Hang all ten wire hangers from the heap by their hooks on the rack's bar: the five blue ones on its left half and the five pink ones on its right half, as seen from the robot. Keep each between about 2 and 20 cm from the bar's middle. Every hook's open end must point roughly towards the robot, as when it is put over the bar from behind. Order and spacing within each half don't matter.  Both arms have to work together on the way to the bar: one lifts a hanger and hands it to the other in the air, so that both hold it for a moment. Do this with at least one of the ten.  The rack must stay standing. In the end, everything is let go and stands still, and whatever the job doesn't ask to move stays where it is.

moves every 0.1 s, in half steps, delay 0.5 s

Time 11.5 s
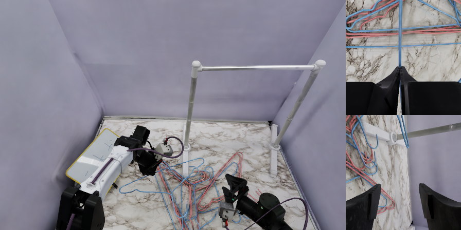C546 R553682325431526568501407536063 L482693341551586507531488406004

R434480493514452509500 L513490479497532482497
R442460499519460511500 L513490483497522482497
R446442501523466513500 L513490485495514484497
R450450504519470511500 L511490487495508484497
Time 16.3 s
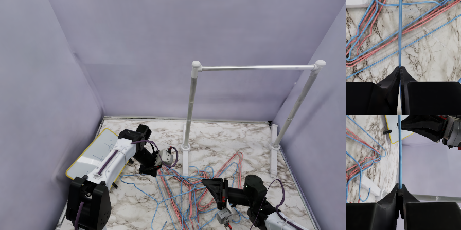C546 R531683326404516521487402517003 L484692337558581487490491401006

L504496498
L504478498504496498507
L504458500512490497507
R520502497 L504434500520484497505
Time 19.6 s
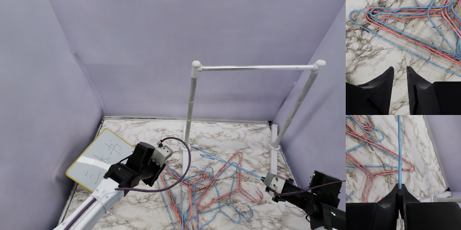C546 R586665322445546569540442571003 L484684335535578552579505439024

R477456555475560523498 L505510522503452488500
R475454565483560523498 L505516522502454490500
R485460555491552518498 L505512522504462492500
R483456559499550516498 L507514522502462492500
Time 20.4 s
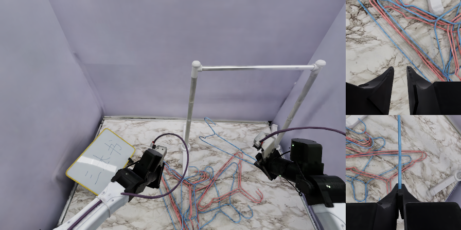C546 R576654334464561570576475560003 L485689334520580557596495473024

R471436561511542518498 L503516518502466496500
R467436560513540517498 L503520516502466498500
R465436556515542517498 L501520514500464498500
R466432552519540517498 L499522512500466498500
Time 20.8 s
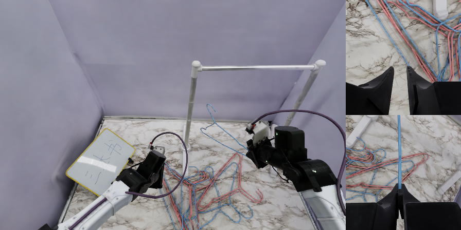C546 R570649342472561574587483546003 L485691334515581557599491486024

R464428548523538517498 L499526512498466500500
R466424546525538515498 L496526510498464500500
R470418545527536515498 L496528510498466502500
R472408543529532513498 L496532508496464502500
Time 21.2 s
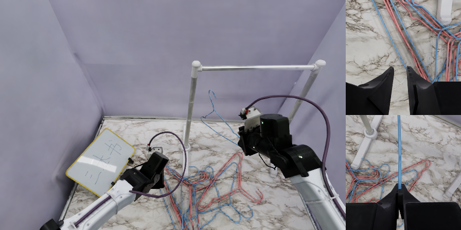C546 R562642352480557579594489532003 L486694334510582556599489500024

R484410537529528511498 L496532510498466502500
R491416530526524507498 L496530510498468504500
R499426518522518503498 L499530512498470506500
R502436508518514501498 L497530512498474506500
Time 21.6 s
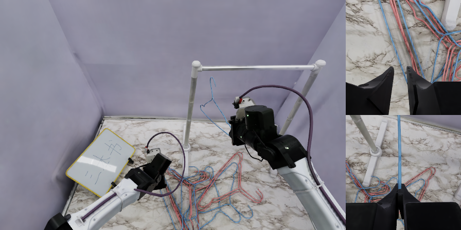C546 R553635359487550586598494519003 L486699333504585553598487514024

R504446502516510499498 L499526514500478506500
R506454498512508497498 L499516516502480506500
R508466498510508498498 L499508516504484506500
R508472496508508496498 L499508516504488508500
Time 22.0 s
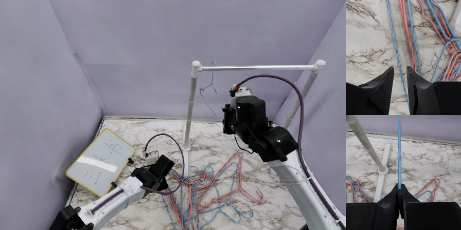C546 R547624364492540591599498510003 L486704333497587548596488527024

R506480490508508496498 L501506518504490508500
R503478486508506496498 L501508520504492510500
R501476484510506496498 L501508520504492510500
R507474486510506498498 L503502522506494508500
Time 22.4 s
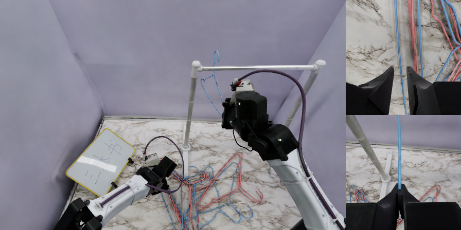C546 R546618365492534594600500508003 L486709332493590544593490535024

R511474487510506498498 L503494524508494506500
R516474491510506498498 L505488526510496506500
R518472491510508500498 L505486526512496505500
R518470491510506500498 L503488524510496506500
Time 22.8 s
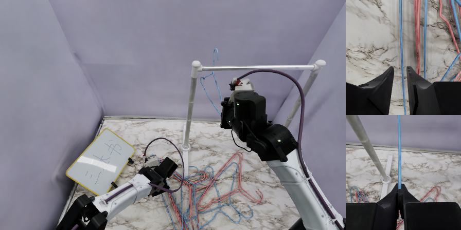C546 R544617364493533594600499508003 L486712331490591540592494538024

R518470491510506500498 L503488524510496506500
R516472491510504500498 L503488524510496506500
R514474491508504500498 L503488520510496504500
R508484494 L501492512506498504500
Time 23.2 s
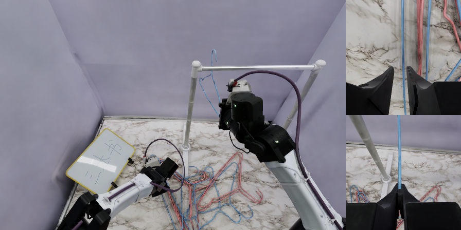C546 R544618363493534594600498508003 L486713331489591540592494538024

R502494500 L498496506
R498502502 L500498504
R496506502
R496506502
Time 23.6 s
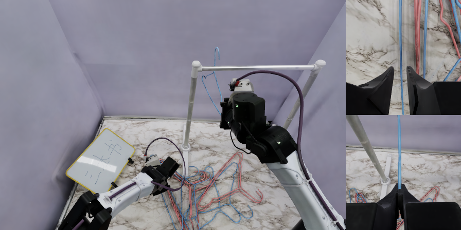C546 R545615362496530595600498505003 L486712333487590542592495539024

R496504502
R496504502
R496504502
R496504502
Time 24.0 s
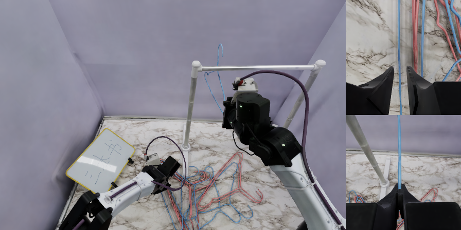C546 R546614362496529596600497505003 L486711334486589544592495540024

R496506502
R496508504
R496510504
R498510504
R498506502
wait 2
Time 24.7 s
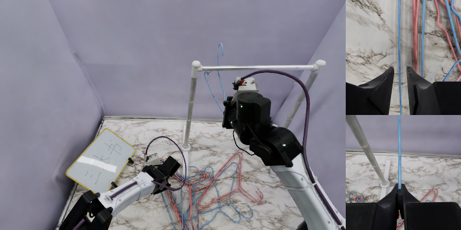C546 R546613362496528596600498505003 L486711334486589544592495540024

hold
R492502490500502500498 L500510500498500502500
R483502481500506502498 L500520500494500504500
R475502473500506502498 L500528500492500504500
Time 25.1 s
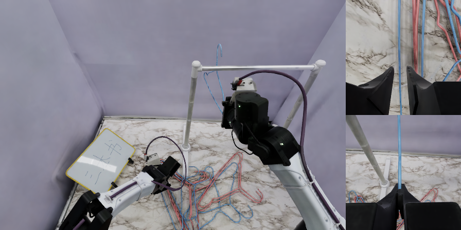C546 R546614363496529596600497505003 L486711334486589544592495540024

R473502471500508502498 L502530502492500506500
R475496475502508504498 L502522504494500504500
R475490479504508506498 L504518506
R485496487506510506498 L504514504498500502500
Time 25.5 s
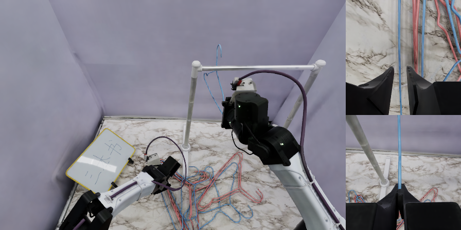C546 R544614362496529596600497505003 L486713334485589543592496540024

R496504492506510506498 L504512506498500502500
R508524494506510506498 L504510506
R514534489508508506498 L504506506
R515526483514506509498 L502500506
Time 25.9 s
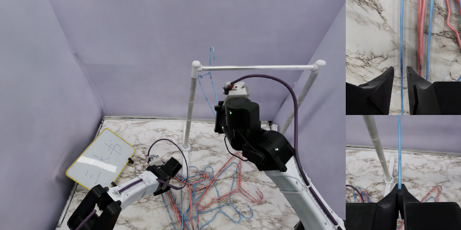C546 R538614357495529596600497507003 L485718334482590538592502540024

R515512483521506513498 L504498506
R514514491521506513498 L504498506
R510510500521506511498 L504498506
R510506502520504509498 L504498506
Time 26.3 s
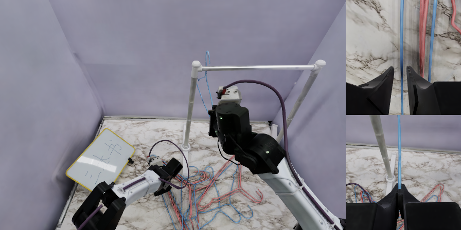C546 R535621357497531595600494505003 L485720333480591537592504539024

R510498502518504507498 L504498506
R512498499514504505498 L502498506
R512496497510504504498 L502498504
R514500497510504504498
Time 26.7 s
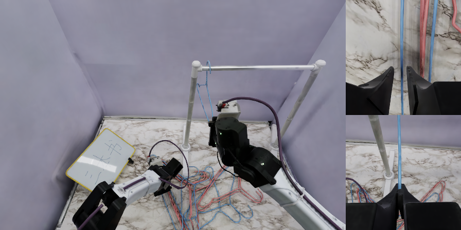C546 R536628354497527596600497504003 L485720333480591537592504539024

R514502495508504502498
R516506495506504500498
R516508495506504500498
R516506495
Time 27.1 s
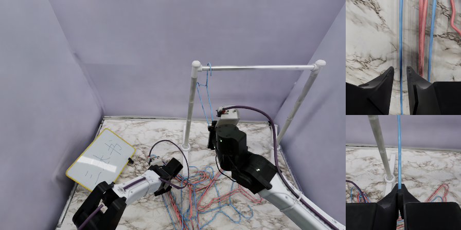C546 R536631355496523597600498504003 L486720334481591537592503539024

R516504493
R516500493
R516500493
R516500493
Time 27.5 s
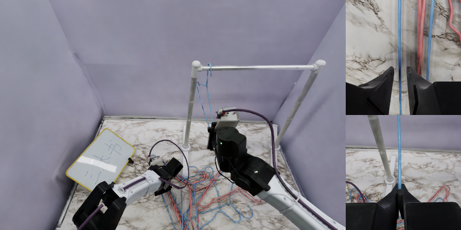C546 R536632355496521598600498504003 L486720334481591538592503539024

R514500493
R514498493
R508496498
R506496500
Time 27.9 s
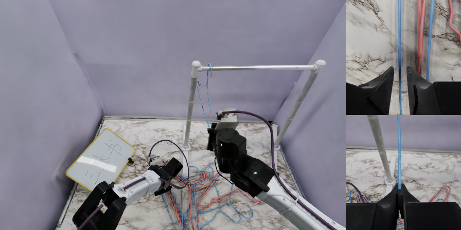C546 R536633355496520598600498504003 L486720334481591538592503539024

R502496500
hold
R498496500
R500496500
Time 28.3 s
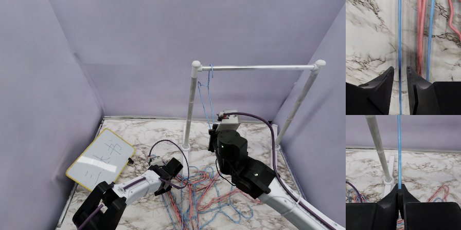C546 R538633355498520598600497503003 L486720334481591538592503539024

hold
hold
hold
hold
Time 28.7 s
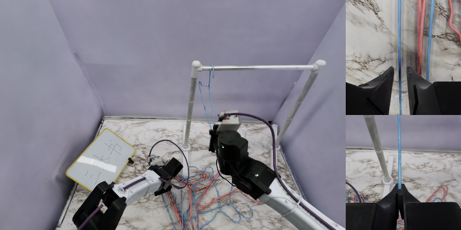C546 R538633354498519598600497502003 L486720334481591538592503539024

hold
hold
R498500500498500500516 L500500500498500500477
R498500500498500500516 L500500500498500500477
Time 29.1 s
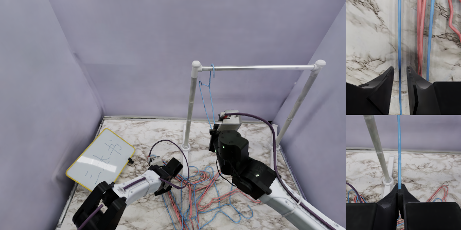C546 R538633354498519598600498502003 L486720334481591538592503539024

R498500500498500500514 L500500500498500500486
hold
hold
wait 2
R501504478
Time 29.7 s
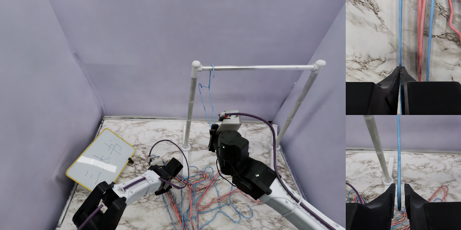C546 R538633354498519598600498502018 L486720334481591538592503539003

R502510454
R503514426 L502490500
R508516406500500498500 L502480500
R514520417 L500476500
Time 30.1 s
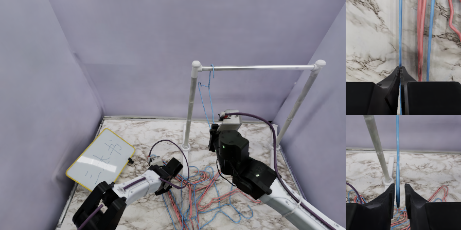C546 R538632354498518598600498502018 L486720334481591537592503539003

R513546433504494490500 L500454500500506500498
R510574449509486482500 L498432498500510498498
R502594468513476471540 L500408500502524496498
R495580484521468471540 L500394500502536494498
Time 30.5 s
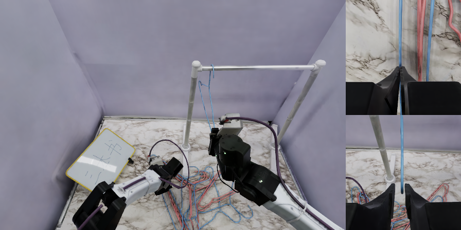C546 R537631346495518598600499505018 L486719334481591537592503539003

R488552497527464471534 L496406498502546494498
R484540499529460471507 L494426498498552496498
R490530500531462469500 L492450496498556498498
R492526498530462467500 L496462496498560498498
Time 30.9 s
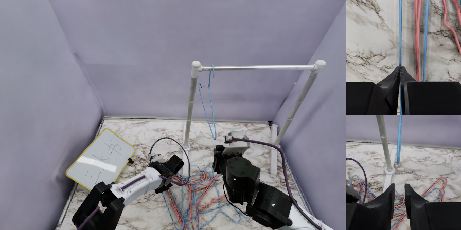C546 R540641335492517598599492510029 L487712335482591537593504536003

R492526494530462465500 L500468498500560494498
R492526490530462463500 L504466502502562492498
R494528490530464461500 L506468504502560490498
R493530488530464461500 L508468508504562490498
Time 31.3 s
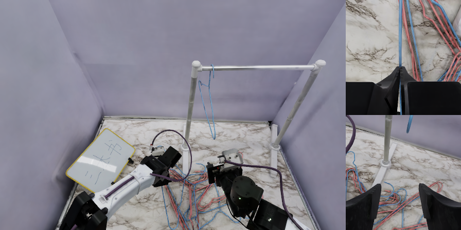C546 R540651333479511597594476523063 L488700335494591540599500516003

R495528488530464461500 L512468509505562488498
R495530486530464459500 L514464509505562486498
R495528484530464459500 L514464509507562486498
R493530482530462459500 L514464509507562484498
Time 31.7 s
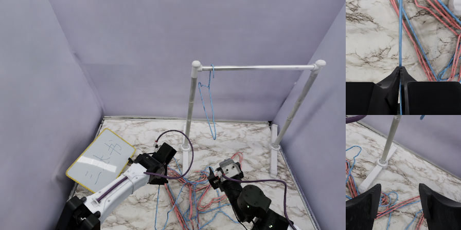C546 R542656332466505594584457533063 L487697334505593537599499489004

R493532482530462459500 L512468505505562486498
R493534482530462459500 L510472502505564486498
R491534480528462457500 L510476500505564486498
R489534476528462457500 L510484500503564486498
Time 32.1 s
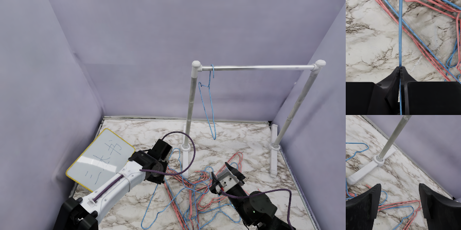C546 R544662331455503589570439537063 L487695334517593532593496464004

R489536476528460459500 L510490498503564486498
R491544474528460457500 L512494497503564486498
R491550474526460457500 L514500495503564486498
R487548473526458457500 L516500493503562486498
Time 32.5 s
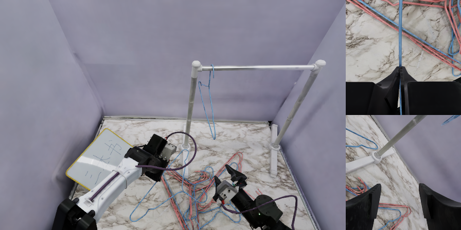C546 R547666329444503582551423538063 L487691335529592528580492441004

R485548471526456459500 L516498493503562486498
R485554471524456459500 L516496493503562484498
R481562469520454459500 L514498493503562484498
R476564467520452461500 L514500491503562484498
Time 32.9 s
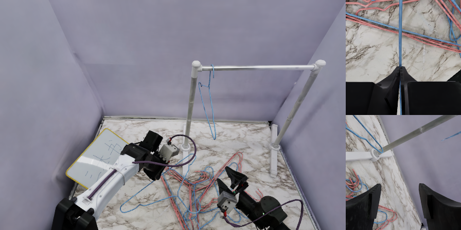C546 R548670328434505575530411533063 L487690335539590520561491421004

R464564468516446467500 L514500489501562484498
R456564468511444471500 L513498487501562482498
R437554471505438484500 L513498487501560482498
R427534475504440496500 L511498483499554482498
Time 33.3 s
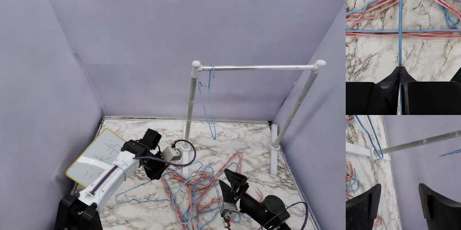C546 R549673326425509565509403524063 L488690335546588510538491408004

R437510481504450504500 L509498484497542484498
R443486485510458508500 L509498484495532486498
R449472484514464509500 L509498486495526488498
R449480486510466510500 L509500488495520488498
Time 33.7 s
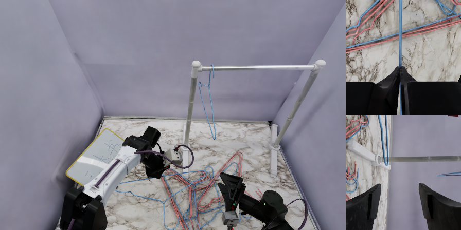C546 R545680325415518549491402519063 L489690335550587499511492401004

R455492486504470506500 L509500488495518488498
R469494485504476506500 L509500488493512488498
R473492485504480506500 L510500490494508490498
R473496485504482504500 L510500492492504490498
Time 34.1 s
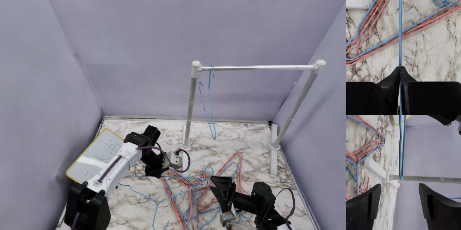C546 R538684325407518533488403519063 L489690335551585492494494400004

R471502485502480504500 L510500492492504490498
R471502487500480504500 L508500492494502490498
R473502489500482504500 L506498494496500494498
R479500487500484504500 L504498496
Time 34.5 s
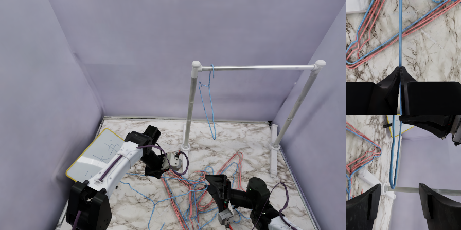C546 R534683325405516526488402517063 L489690334551585489487495401004

R483498485500486504500 L502500496
R489500484500488502500
R491502484500490502500
R491504486498490502500
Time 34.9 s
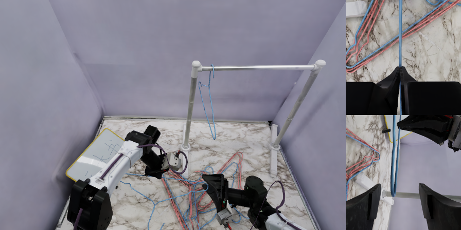C546 R531683326404515521488402516063 L490690334554583486486493401004

R491506484498490502500
R493506486498492500500
R496506490498494500500
R498504494
